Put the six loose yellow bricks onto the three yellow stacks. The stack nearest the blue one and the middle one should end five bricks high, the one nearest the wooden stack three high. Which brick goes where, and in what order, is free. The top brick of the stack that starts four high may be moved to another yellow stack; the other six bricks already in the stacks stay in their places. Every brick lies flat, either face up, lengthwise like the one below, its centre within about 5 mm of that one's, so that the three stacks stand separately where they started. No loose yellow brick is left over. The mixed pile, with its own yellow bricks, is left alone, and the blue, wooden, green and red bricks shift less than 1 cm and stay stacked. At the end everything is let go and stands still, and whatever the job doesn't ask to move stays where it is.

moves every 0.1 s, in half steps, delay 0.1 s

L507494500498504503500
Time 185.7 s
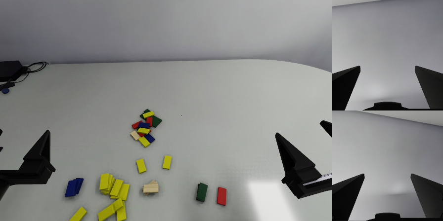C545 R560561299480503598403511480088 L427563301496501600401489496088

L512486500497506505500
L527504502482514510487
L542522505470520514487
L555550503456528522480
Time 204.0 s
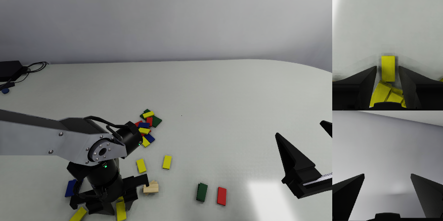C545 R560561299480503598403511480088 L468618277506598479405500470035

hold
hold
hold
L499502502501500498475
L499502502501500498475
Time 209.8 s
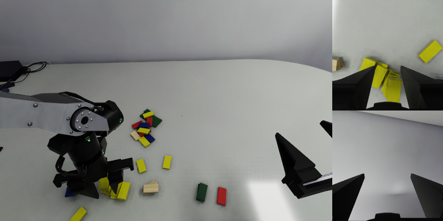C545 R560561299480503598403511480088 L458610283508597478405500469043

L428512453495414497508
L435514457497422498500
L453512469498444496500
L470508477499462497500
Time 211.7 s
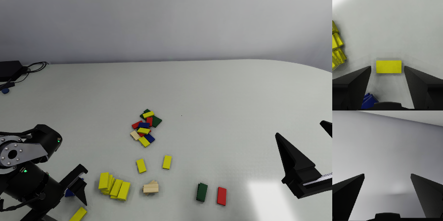C545 R560561299480503598403511480088 L442616275522597487448501415053

L499512497
L501506498
hold
hold
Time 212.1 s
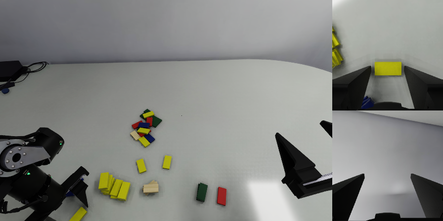C545 R560561299480503598403511480088 L442618274522597487448501415053

hold
hold
L500502500500500500477
L500502500500498500477
L500500500500500500487
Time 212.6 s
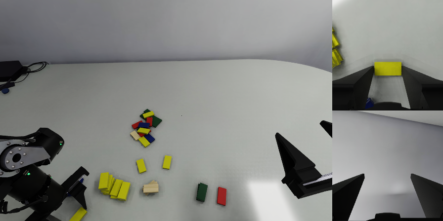C545 R560561299480503598403511480088 L442618274523597487448501415041

L500500500500500500491
L500496500500500500491
L500490500500500500491
L507478507500496500490
L516468512500492500490
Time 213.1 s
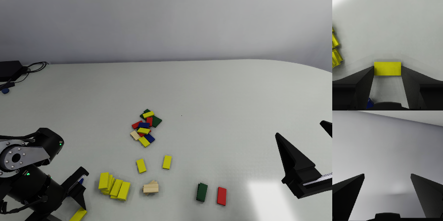C545 R560561299480503598403511480088 L442618274523596486449500414041

L526462526501490498490
L534458533503488499490
L541458537502484501490
L546458540503482499490
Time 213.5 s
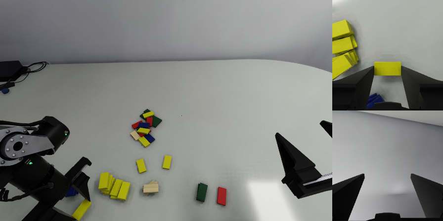C545 R560561299480503598403511480088 L447611278524596488458499409041

L546466543503482499490
L547474541503482499490
L545488537500484500490
L543498536500486500490
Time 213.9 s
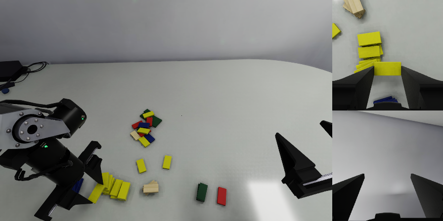C545 R560561299480503598403511480088 L455606285525597492472499404041

L536510534503488499490
L530516528503490499490
L517520515500494500490
L509522508
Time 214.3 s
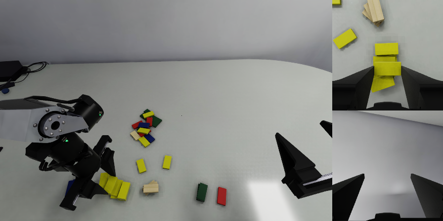C545 R560561299480503598403511480088 L462608290525597494480499402041

L504518505
L502512501
L500506500
hold
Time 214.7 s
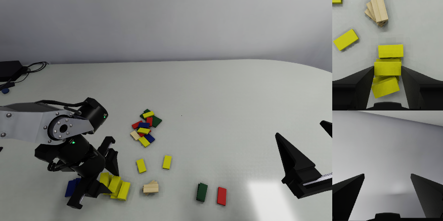C545 R560561299480503598403511480088 L462611292526597495481500402041

hold
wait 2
L501506498
L501512498
L500514496
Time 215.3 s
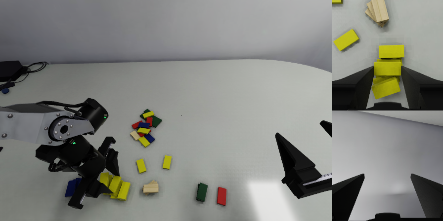C545 R560561299480503598403511480088 L463612292526596495481500402041

L499514497
L499510497
L499508497
L499504497
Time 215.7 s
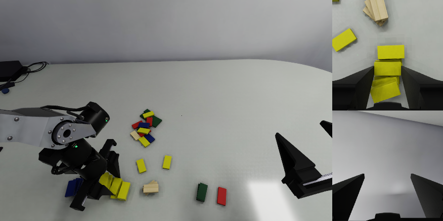C545 R560561299480503598403511480088 L463614291526597495481500402041

hold
hold
hold
L500502500500500500515
L500502500500500500515
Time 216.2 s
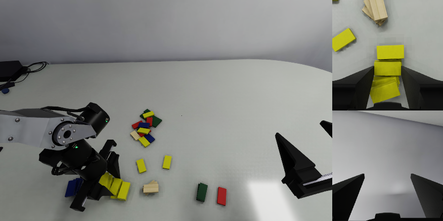C545 R560561299480503598403511480088 L463614291526597495481500402043

L500500500500500500510
hold
L500494500
L500490500
L502480504504510500500
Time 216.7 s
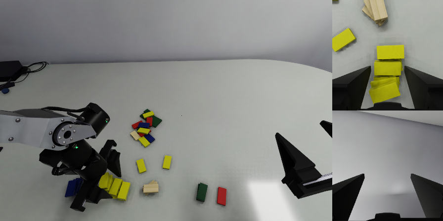C545 R560561299480503598403511480088 L463614291526597495481500402054

L502472504506520501500
L508468510511534502500
L510470514513544501500
L513476517516554501500
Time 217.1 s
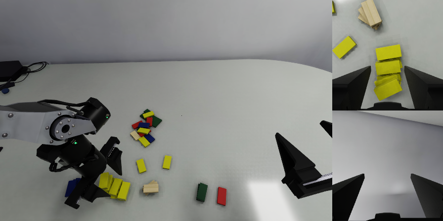C545 R560561299480503598403511480088 L463610291524597495463504407054

L512482519518562502500
L515490518520570503500
L516498519521576504500
L518502520524582503500
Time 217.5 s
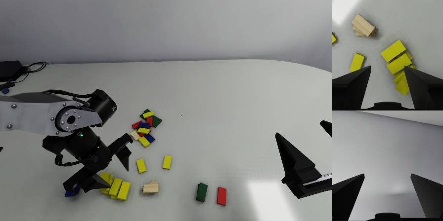C545 R560561299480503598403511480088 L466608295522598497424515437054

L520504522524586503500
L520506524527586502500
L521506527527588502500
L520508524525586501500
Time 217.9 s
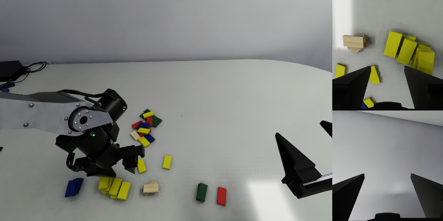C545 R560561299480503598403511480088 L469609298520598501402520499054

L520508524525584501500
L519508523524580503500
L519508523524576503500
L517508522521568501500
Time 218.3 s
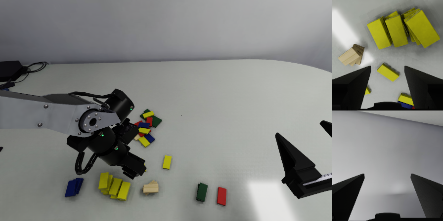C545 R560561299480503598403511480088 L473611302521598505420514559054

L513508520518562502500
L513506517516552501500
L512504515514542500500
L510502511510530499500
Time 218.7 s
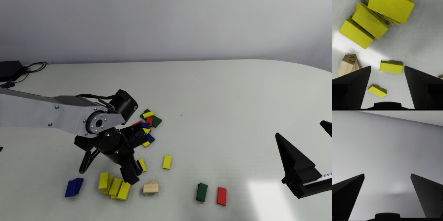C545 R560561299480503598403511480088 L475613305522597508453504588054

L507502507506520499500
L504500505503510499500
L504498505
L502496504
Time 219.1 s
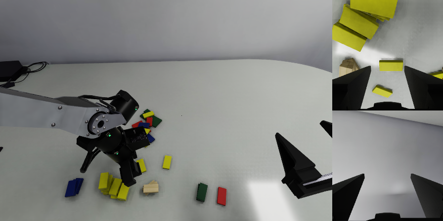C545 R560561299480503598403511480088 L475614306523597508464501593054

L502498504
L502498504
L502498504
L502498504
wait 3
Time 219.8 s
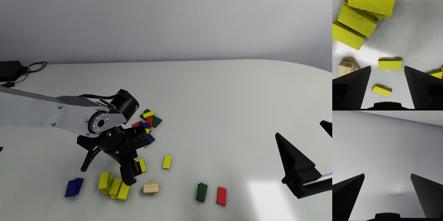C545 R560561299480503598403511480088 L476613306523597508464501593054

hold
L502502501
L504506505
L506512506
L505516508
L504520505
L503520502
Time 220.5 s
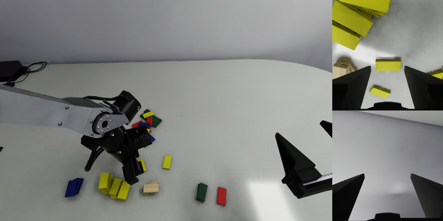C545 R560561299480503598403511480088 L477616307523597509464500593054

L500516500
L499512497
L499508497
L498506496
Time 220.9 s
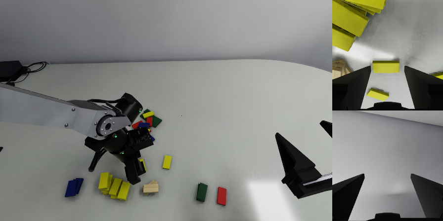C545 R560561299480503598403511480088 L477618309524597509464500593054

L498504496
L498502496
L498502496
L498502496
L498502496
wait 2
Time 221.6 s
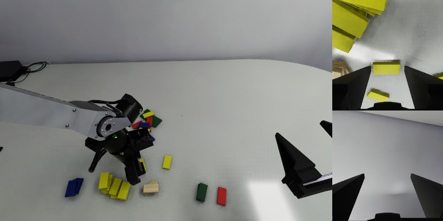C545 R560561299480503598403511480088 L477618308524597509464500593054

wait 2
L500500500500500500477
L500500500500500500477
L500500500500500500487
L500500500500500500490
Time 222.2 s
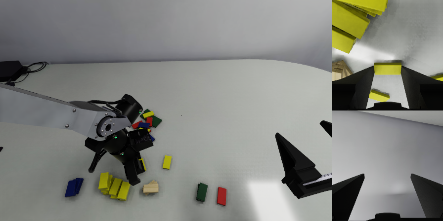C545 R560561299480503598403511480088 L477618308524597509464500593041

L500496500500500500490
L501490498500500500491
L496480495500504500490
L494472491500508500490
L479470480501520498490
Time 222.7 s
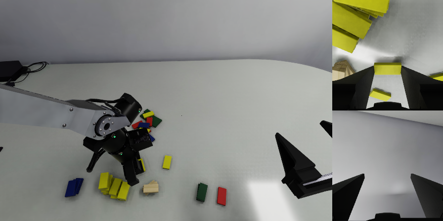C545 R560561299480503598403511480088 L477616307524597508466501594041

L468472468500532500490
L454480457499538502490
L451486451499542502490
L451494451497540501490
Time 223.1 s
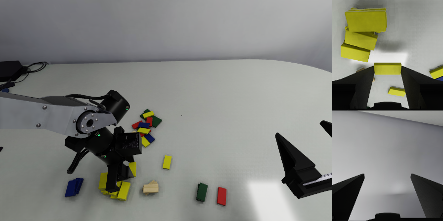C545 R560561299480503598403511480088 L471612301526597502492500600041

L454498453497538501490
L464500464497526501490
L475500473499518502490
L487500487500508500490
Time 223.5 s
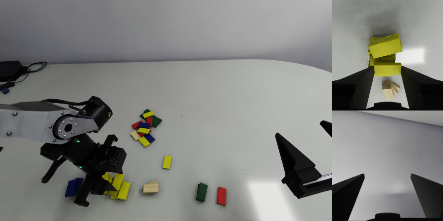C545 R560561299480503598403511480088 L464611293525597495517500599041

L493500496
hold
hold
hold
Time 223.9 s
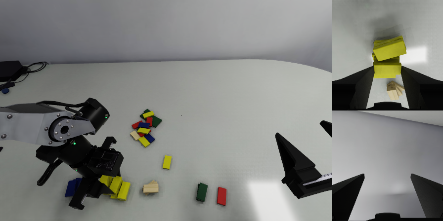C545 R560561299480503598403511480088 L463611292525597495519500598041

L497502501
L498506499
L498508499
L499508502
L501508503
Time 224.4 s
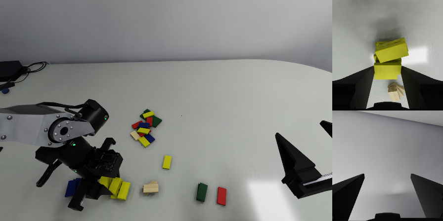C545 R560561299480503598403511480088 L462612291525597494519501598041

L501506503
hold
hold
hold
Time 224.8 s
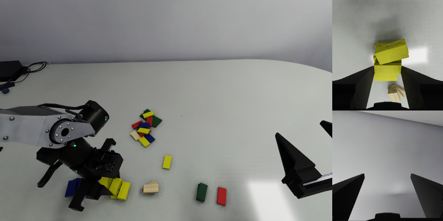C545 R560561299480503598403511480088 L462613291525597494519501598041

hold
hold
hold
hold
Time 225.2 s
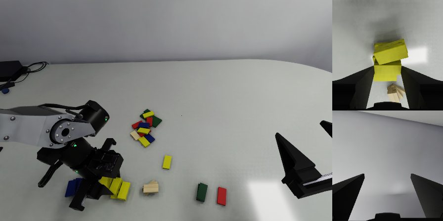C545 R560561299480503598403511480088 L462613291525597494519501598041

L500500500500500500515
L500500500500500500515
L500500500500500500510
hold
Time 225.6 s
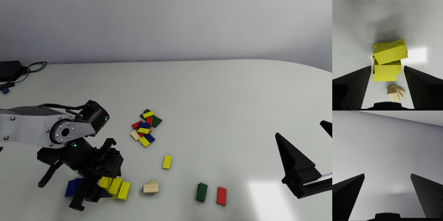C545 R560561299480503598403511480088 L462613291525597494519501598053

L500496500
L500492500
L500484500
L500480500
L520482513
L540488522
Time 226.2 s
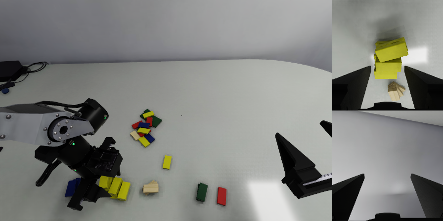C545 R560561299480503598403511480088 L462611292525597494519501598054

L568496535
L583504544
L597508553
L602508559
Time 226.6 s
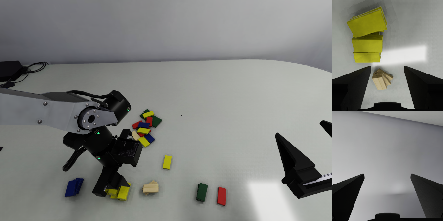C545 R560561299480503598403511480088 L475611298525597493518502598054

L596508557502500501500
L590508553
L567506537
L548504525
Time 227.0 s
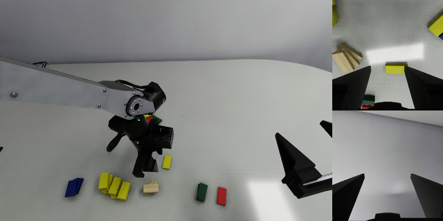C545 R560561299480503598403511480088 L492613308526596494517501598054

L521500511
L509496505
L501498498
hold
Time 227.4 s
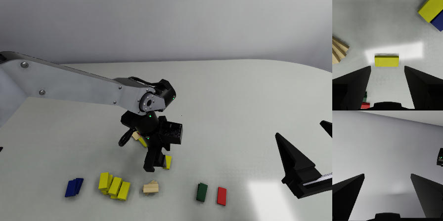C545 R560561299480503598403511480088 L497613311526596494518501598054

hold
hold
hold
hold
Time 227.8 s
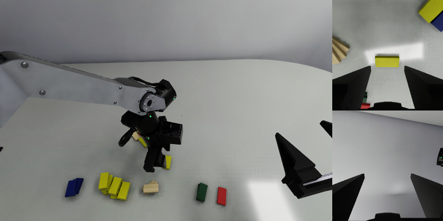C545 R560561299480503598403511480088 L497613311525597494518501598054

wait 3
L501502498
L503506499
L501514498
L500518500
L501520503
L500522500
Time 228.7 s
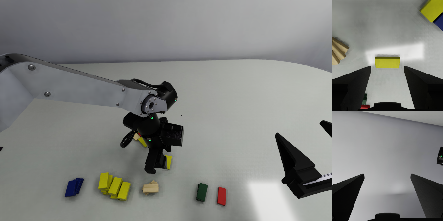C545 R560561299480503598403511480088 L497615311525597494518501598054

L498520499
L498514499
L500508500
L499504502
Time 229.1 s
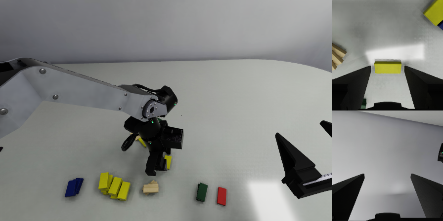C545 R560561299480503598403511480088 L497618311525597494518502598054

hold
hold
L499504502503500499477
L499502502503500499477
L500500500500500500487
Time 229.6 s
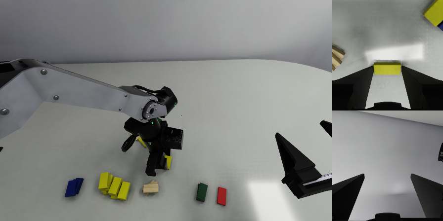C545 R560561299480503598403511480088 L497618311525597495518501598043

L500500500500500500491
L500494500500500500491
L498490499500500500491
L479480489
L462470479
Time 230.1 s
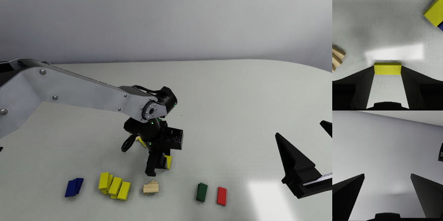C545 R560561299480503598403511480088 L497618310525597495518501598041

L433466463
L415468455
L400472445
L399476440497500501490
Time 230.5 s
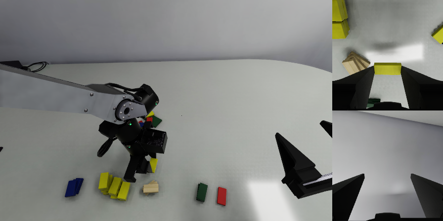C545 R560561299480503598403511480088 L484611304525597496519499598041

L402486442
L412494445
L435500457
L455500470498500499490
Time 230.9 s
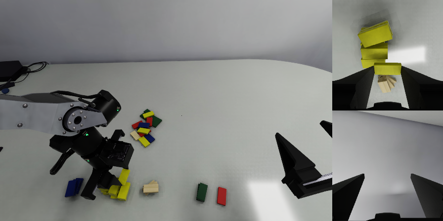C545 R560561299480503598403511480088 L466609294524597495519500598041

L479500485
L491500492
hold
hold
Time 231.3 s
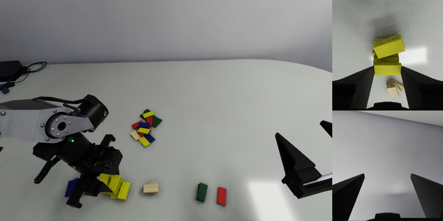C545 R560561299480503598403511480088 L462609292524597495520500598041

hold
L499502497
L499506497
L500508500
L499508502
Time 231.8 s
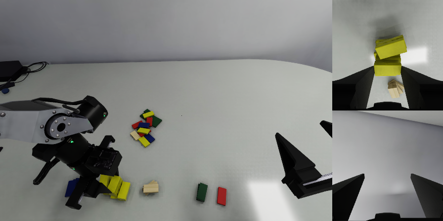C545 R560561299480503598403511480088 L462609291524597494520501598041

L501506503
L502506501
L502504501
hold
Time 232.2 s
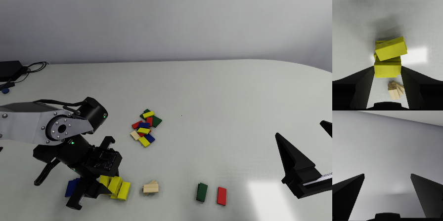C545 R560561299480503598403511480088 L462610291525597494520501598041

hold
hold
L502500504
hold
hold
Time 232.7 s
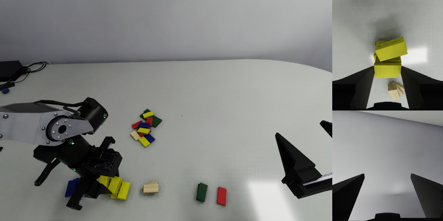C545 R560561299480503598403511480088 L462611291525597494520501598041

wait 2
L500500500500500500514
L500502500500500500514
L500500500500500500509
hold
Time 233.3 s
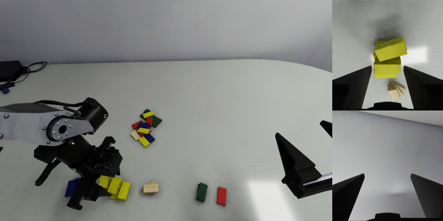C545 R560561299480503598403511480088 L462611291525597495520501598052

L500494500
L500490500
L497478501
L496468502
L495460509
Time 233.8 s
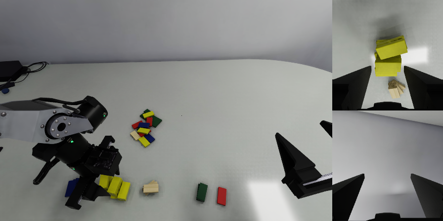C545 R560561299480503598403511480088 L462609291525597494520501598052

L490458513
L487456518
L484456518
L485462517
